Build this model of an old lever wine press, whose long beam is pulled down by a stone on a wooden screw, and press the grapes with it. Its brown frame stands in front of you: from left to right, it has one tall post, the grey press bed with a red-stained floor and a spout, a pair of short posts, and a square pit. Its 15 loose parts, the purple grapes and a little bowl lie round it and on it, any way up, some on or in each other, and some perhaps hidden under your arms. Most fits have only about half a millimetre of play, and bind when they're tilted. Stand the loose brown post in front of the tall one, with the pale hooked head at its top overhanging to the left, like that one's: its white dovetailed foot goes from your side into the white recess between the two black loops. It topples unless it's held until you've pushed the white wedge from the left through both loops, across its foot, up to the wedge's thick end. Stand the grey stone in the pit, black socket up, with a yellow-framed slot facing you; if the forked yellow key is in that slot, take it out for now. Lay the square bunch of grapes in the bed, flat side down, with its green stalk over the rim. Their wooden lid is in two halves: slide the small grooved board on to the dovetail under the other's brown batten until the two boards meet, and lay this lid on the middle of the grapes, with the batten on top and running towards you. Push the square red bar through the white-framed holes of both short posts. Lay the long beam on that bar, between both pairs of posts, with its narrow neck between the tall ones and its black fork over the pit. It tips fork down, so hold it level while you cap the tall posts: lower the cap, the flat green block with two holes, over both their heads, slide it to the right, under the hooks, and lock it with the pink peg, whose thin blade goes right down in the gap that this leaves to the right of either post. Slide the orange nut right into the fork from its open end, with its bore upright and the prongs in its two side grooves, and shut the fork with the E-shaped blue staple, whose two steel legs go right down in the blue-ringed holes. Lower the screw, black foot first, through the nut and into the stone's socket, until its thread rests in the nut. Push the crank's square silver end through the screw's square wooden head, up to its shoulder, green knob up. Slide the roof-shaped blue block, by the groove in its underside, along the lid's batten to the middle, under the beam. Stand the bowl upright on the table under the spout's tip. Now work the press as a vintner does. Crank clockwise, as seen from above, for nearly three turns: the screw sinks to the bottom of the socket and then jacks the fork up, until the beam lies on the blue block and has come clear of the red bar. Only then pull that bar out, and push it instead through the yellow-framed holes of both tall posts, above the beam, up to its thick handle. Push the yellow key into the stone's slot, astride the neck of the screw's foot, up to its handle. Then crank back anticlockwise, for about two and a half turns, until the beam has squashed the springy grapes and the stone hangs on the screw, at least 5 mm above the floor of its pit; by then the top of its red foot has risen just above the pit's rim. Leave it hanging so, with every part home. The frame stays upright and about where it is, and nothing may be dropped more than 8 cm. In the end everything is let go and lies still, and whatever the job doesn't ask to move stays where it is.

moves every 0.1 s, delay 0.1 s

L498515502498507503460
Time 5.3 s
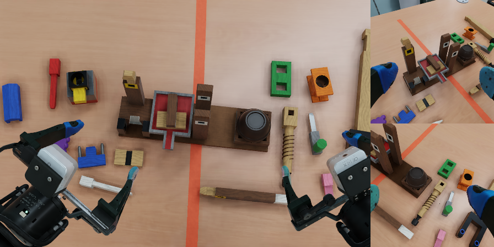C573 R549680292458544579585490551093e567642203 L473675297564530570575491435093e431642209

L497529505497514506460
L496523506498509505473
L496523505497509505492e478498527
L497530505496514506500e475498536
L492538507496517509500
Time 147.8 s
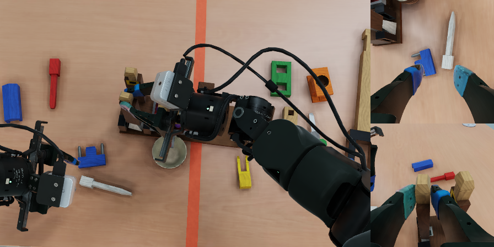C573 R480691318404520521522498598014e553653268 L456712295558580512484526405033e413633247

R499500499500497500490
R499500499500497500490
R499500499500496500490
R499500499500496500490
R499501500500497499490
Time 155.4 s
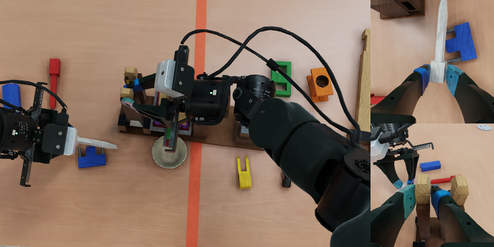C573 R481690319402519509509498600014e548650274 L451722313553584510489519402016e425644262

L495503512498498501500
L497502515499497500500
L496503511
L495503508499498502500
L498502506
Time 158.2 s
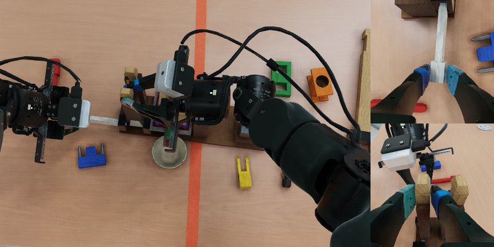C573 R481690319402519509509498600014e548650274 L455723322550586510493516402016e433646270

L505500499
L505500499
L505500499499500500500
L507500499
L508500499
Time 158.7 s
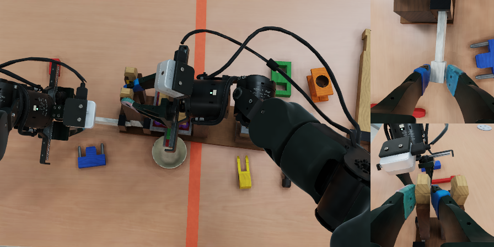C573 R481690319402519509509498600014e548650274 L457723322550586510494515401016e432646269

L507500499
L504500500e499496504
L502500500e499496505
hold
hold
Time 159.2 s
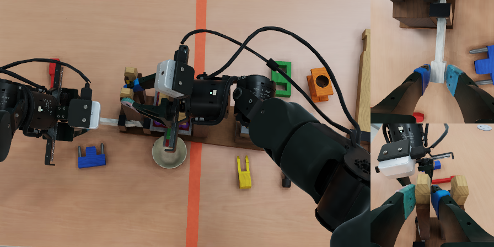C573 R481690319402519509509498600014e548650274 L458723322550586510494515401016e432645269

hold
L503500500
L506499501
L506499500
L507498500
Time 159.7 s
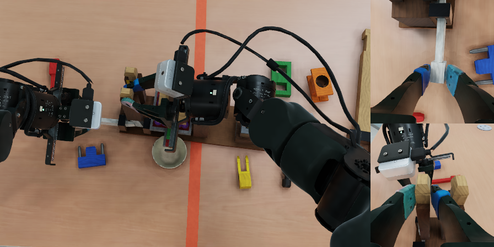C573 R481690319402519509509498600014e548650274 L459724322549587510494515401016e432645269

L509498501499501499500
L511497501
L512498500
L511498500
L511497501500501496500
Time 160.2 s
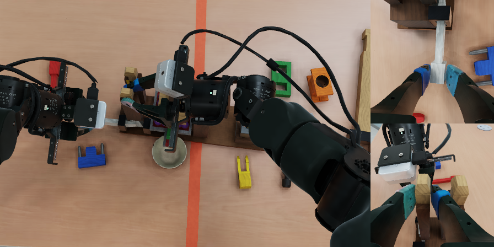C573 R481690319402519509509498600014e548650274 L459724322546588509493513401016e432645269

L510497501500501496500
L510497501500501497500
L508498500
L508498500
L507498500
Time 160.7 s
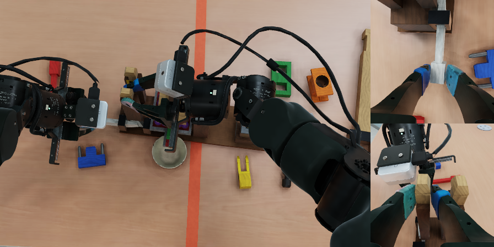C573 R481690319402519509509498600014e548650274 L460724321547588508493513401016e432646270

L506498500
L505499500
L505499500
L504499500
hold
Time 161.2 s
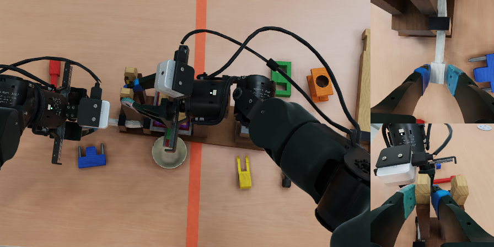C573 R481690319402519509509498600014e548650274 L462723321549587508493513401016e432646270

hold
L498500500
L497500500
L497500501
L497501500
L497501500
L497501500
L497501500
L500500500500500499500
L503500499499501498500
L504500499
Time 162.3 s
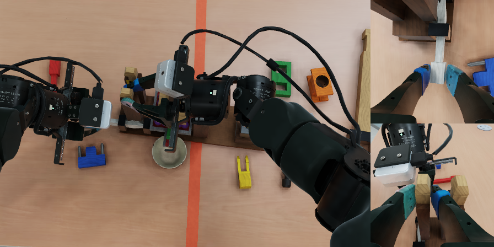C573 R481690319402519509509498600014e548650274 L463723321551586507493513401016e433646270

L506501500500501498500
L507501500500501497500
L508500499499501497500
L508500499499501497500
L506500499
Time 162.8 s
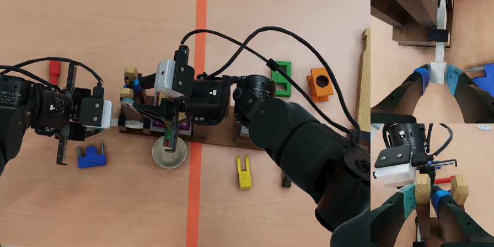C573 R481690319402519509509498600014e548650274 L465723321554584506493512401016e434646271

L504500499
L503500500
L502500500
L502500499
hold
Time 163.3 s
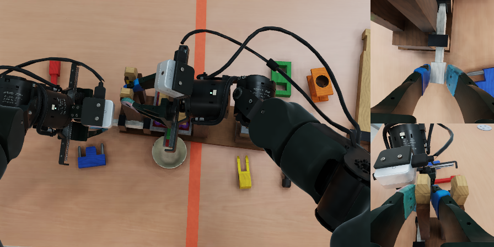C573 R481690319402519509509498600014e548650274 L466723321555583506493512401016e435646271

hold
hold
hold
L503500500499501498500
L505500500499501496500
L507500500499501494500
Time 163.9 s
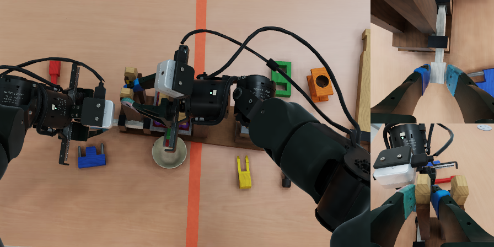C573 R481690319402519509509498600014e548650274 L466723321557582505492512401016e435647271

L507500499498501494500
L508500499498501494500
L508500500499501494500
L505500499499500497500
hold
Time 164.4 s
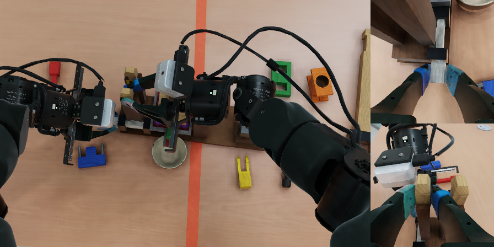C573 R481690319402519509509498600014e548650274 L470723320565576502491510401016e440647274

hold
hold
hold
R500500500500500500514 L500500501500500499514
R500500500500500500512 L500500501500500499512
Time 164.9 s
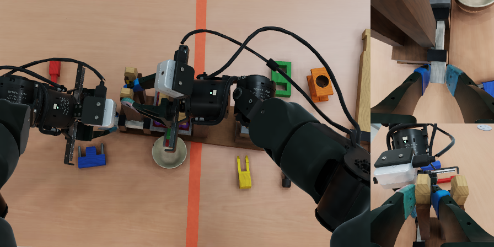C573 R481690320402519509509498600015e548650274 L471723320566576502491510401021e440647274

R500500499499499500509 L499501500500500501507
hold
hold
L498501500
R506498498 L489492498
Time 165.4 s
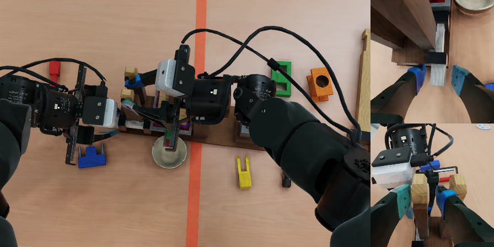C573 R481691320402520509509498600024e550650274 L471723320565576502491510401027e438647273

R513496497500500501500 L481483496499499502500
R519495497 L480486498500492500513
R520497496 L488493499501485498513
R523498487503503497511 L493500497500484497508
R527499479507507494511 L493501498500486496500
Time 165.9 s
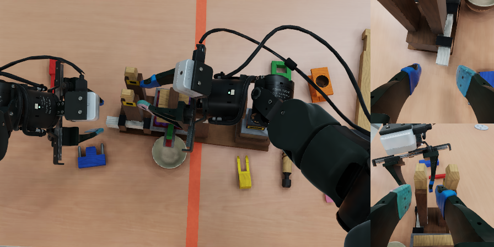C573 R488689319403521511510496599027e556649271 L464717321566574512506511401039e431645268

R522500477506506495506 L490502500501489498500
R519498475506505496500 L490503500501489499500
R522497475508506495500 L490502500500487499500e491497491
R524500476507505494500 L491503499500488499500e492496493
R523502475507505494500 L490504497500490500500
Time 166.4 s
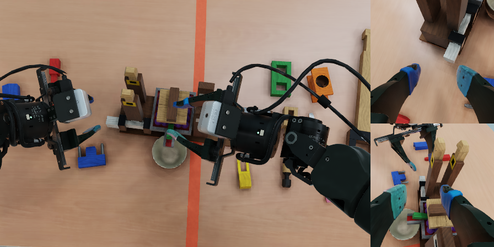C573 R501689306408530526520480596034e574647257 L460717322565570529531511405040e427646261

R524503476508507494500 L491504498500488498500
R523506476506506494500 L491504498499489498500
R522508476506506495500 L490503500500488499500
R524510475507507494500 L490502501500486499500
R522512475506505494500 L491503499500488498500
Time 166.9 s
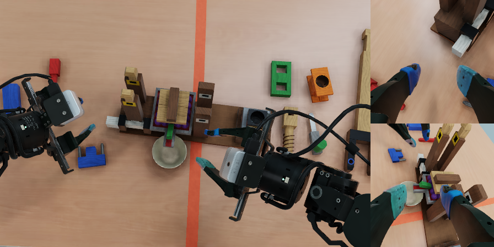C573 R513692296417536542529463588034e582643246 L456718322560567543551509414040e425647257

R520514475506505494500 L491503498500489498500
R522516475507507494500 L490503499500487498500
R520516476505506494500e503497479 L491503499500488499500
R521518476505505494500e501499480 L492503499500489499500
R525519481507507493500 L492502500500488498500e498500494
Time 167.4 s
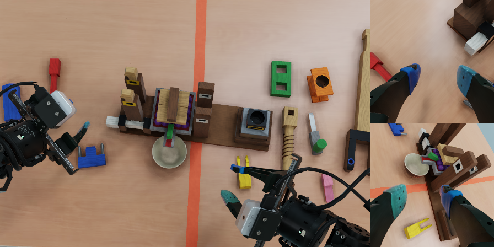C573 R522698285425537555533449579034e585640237 L452719323553564556568507427040e425648252

R524521480506507492500 L493503499499488497500
R523520478506507493500 L492504498499488498500
R522520476507507494500 L491504498499487498500
R519519477505506494500 L492502499500489498500
R509512485502503496500e493505482 L492502500500487498500
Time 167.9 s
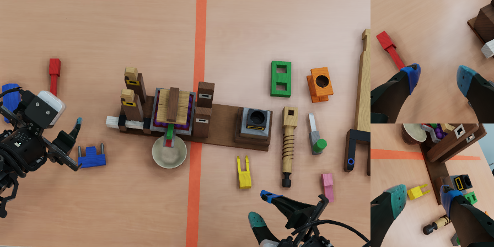C573 R533706276438538569535435567034e583642230 L447720323543561567583504444040e425649249

R502504493e495503484 L490504500500484497500
R501501499 L490504499500482496500
L489504499499482496500
R500501498 L490504499499482496500
R500501498 L490503501500482496500
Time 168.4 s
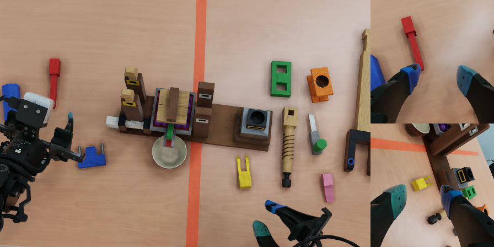C573 R533707274439537570535434566034e582643226 L441721324523558578596498472040e427652246

Re496501490 L491505501500482496500
Re495501488 L490507502500482496500
L493507504499488498500
L495507505499494499500
L497506506499496500500
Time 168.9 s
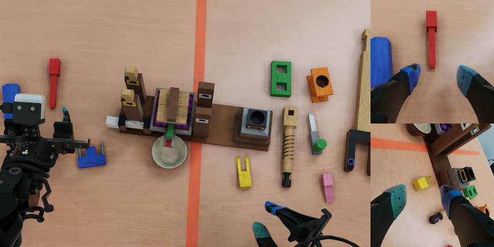C573 R533707274439538569535434567034e580643223 L438724324508557582600493495040e431655245

L497503508500497500500
Re495501490 L499503507500498500500
Re495501489 L497504507500497500500
L498504506
L499501503
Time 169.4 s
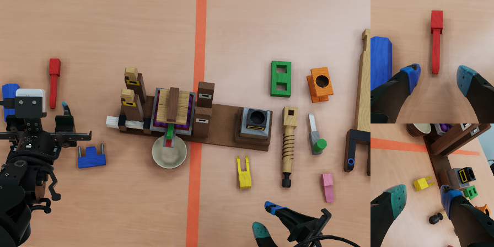C573 R533707274439538569535434567034e580643221 L438726327505557582600492500040e434657247

L498499501
hold
hold
hold
hold
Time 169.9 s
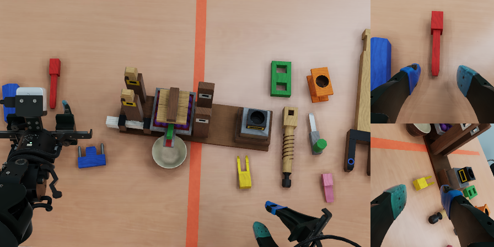C573 R533707274439538569535434567034e579643221 L438726328504557582600492500040e435657248

hold
hold
L500504507
L501508513
L500509515
L500509512
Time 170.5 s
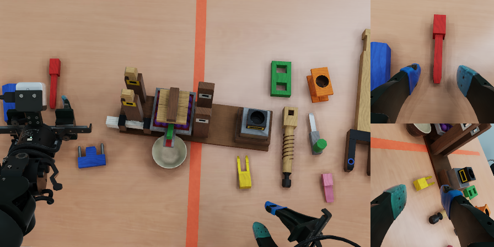C573 R533707274439538569535434567034e579643221 L438728332504557582600491501040e438658252

L498507508
L499504506501500501500
L499502503501500501460
L500502500500500500460
L501501500500501500475
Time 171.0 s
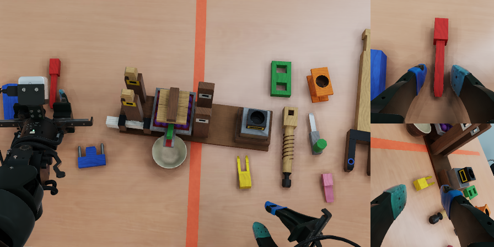C573 R533707274439538569535434567034e579643221 L437730334503556583600492502018e441658257

L502500500500501500492
L502500500500500501492
L501501500500500501492
L500497499
L498493498499500500492
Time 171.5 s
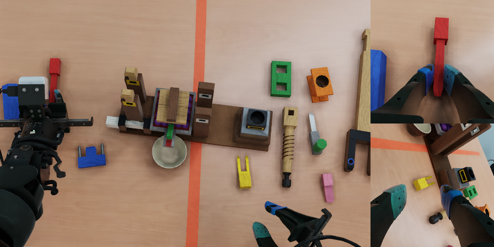C573 R533707274439538569535434567034e579643221 L437729334503556583600492501009e441658256

L497485499
L497482498
L500486500
L501494500
L499500499
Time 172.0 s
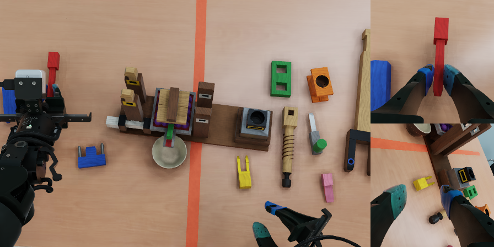C573 R533707274439538569535434567034e579643221 L438723335505556583600492500009e436657252

L496501498
L496501498
L496501499
L497501499
hold
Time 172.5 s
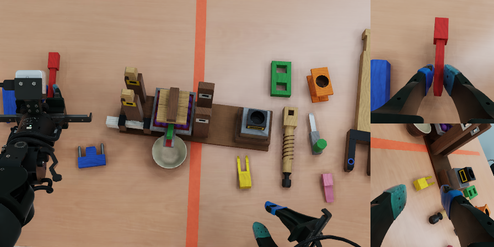C573 R533707274439538569535434567034e579643221 L438723334504556583600492501009e434656251

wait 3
L507494488496504498492
L515488476492508497492
L518485476493509496492
L523483477493510495492
L523482475492510495492
Re496501493 L520483477493509496492
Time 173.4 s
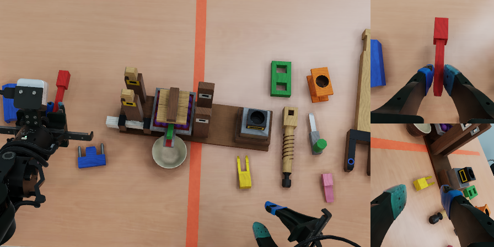C573 R533707274439538569535434567034e579643221 L443718323516567573599487491009e426651244

Re496501492 L522484476493510495492
L523484474492510495492
L521485476493510496492
L523485476493510495492
L524486474491510495492
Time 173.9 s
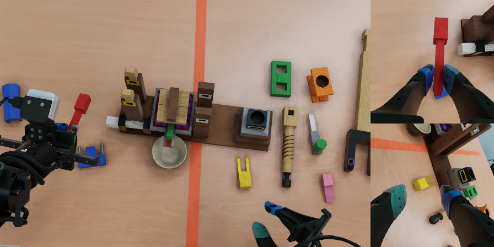C573 R533707274439538569535434567034e578644220 L453711309532575557595477477009e418642240

L524487475492510495492
R498502503499494499500 L526489476493510495492
R496503507498489498500e501502507 L528492473491510495492
R498502511499488497500e502503510 L527493475492510495492
R498502513499489497500 L530496476492510495492
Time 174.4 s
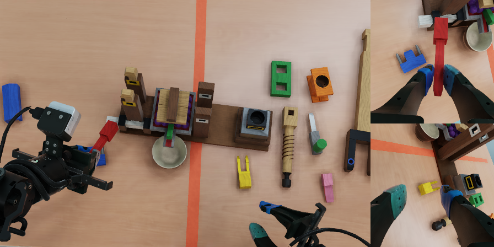C573 R532708275432540562527436572034e579644221 L463707299544579541589467468009e415638239

R497503512499488497500 L533499478491510494492
R497502511499489497500 L533499481492510494492e509514500
R496503509498488497500 L535501487493510494492e513520503
R495503509498487497500 L536504490493510495492
R497503509499488497500 L532505493493509496492
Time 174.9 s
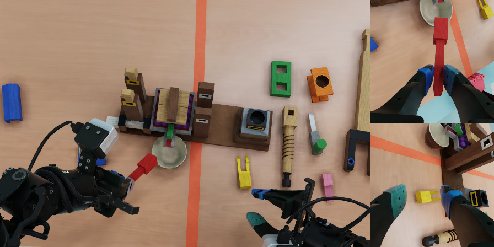C573 R530710280423545545509438578034e579646228 L478707287556581519580454460009e419643240

R497503509499488498500 L531508495493509496492
R495504509498488498500 L534511497492509495492
R494503511499489498500 L533511498493509495492
R493503509499489498500 L529513499494507497492
R495503507499490497500 L524514499495506498492
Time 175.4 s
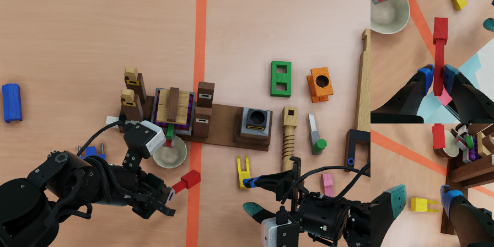C573 R527711285417550525488440579034e579648236 L495713284563578498569443457009e429653246

R495503506499491498500 L521513498497505498492
R496502505499493499500 L517511499498504499492
R497502504499496499500 L512508500498503499492
R495503503500497499500 L506503501
R492505502500496499500
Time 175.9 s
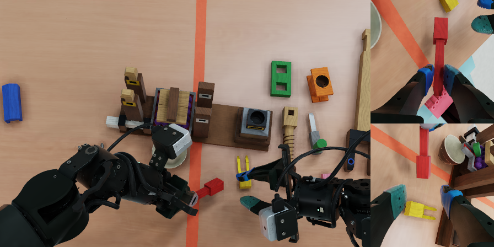C573 R526712287416552516479442578034e577650242 L502718283565576491566439456009e436657250

R491505502499496500500
R493504503
R494504502500498499500
R493504501500497499500
R493504502500497499500
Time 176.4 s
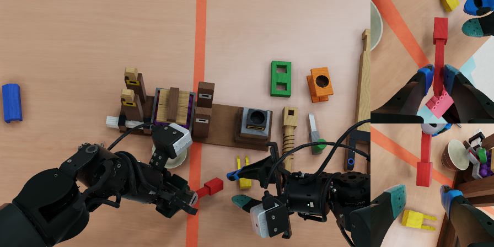C573 R522715288416553511474443578034e575651244 L502718283565576491566439456009e436657250

R496502502
hold
hold
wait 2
R495504501
R491507502
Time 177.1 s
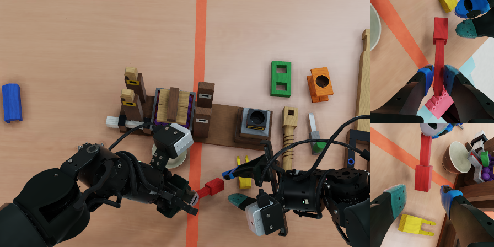C573 R521716288416553510473443577034e573652246 L502718283565576491565439455009e436657251

R489507502
R494504502
R495503502
R495503503
R493504502
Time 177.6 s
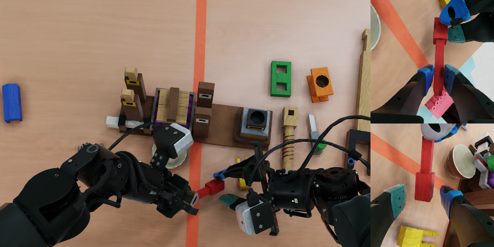C573 R517718289416553509473444578034e570654247 L502718283565576491565439455009e436657251

R495503502
R496503502
R496503502500500500500
R497502502500500500495
R498501501501500500495
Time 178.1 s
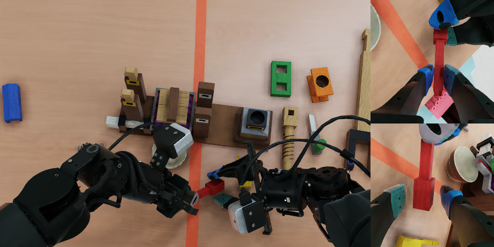C573 R515719289416553509473444578033e568655248 L502718283565576491565439455009e436657251

R500501501501500500494
R499500501500500500494
R500500501500500500494
R499499501501500500494
R499500500500500500494
